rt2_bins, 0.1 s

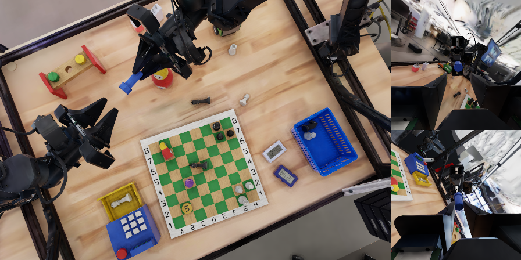R 98 45 198, -42 91 -4, 45 25 86, 16. L 56 138 193, 41 -91 2, -79 -34 51, 45. Camera -115 16 704, 10 -5 -99, -42 -91 0

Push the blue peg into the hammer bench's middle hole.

0 128 128 128 128 128 128 251 131 121 129 127 128 128 111
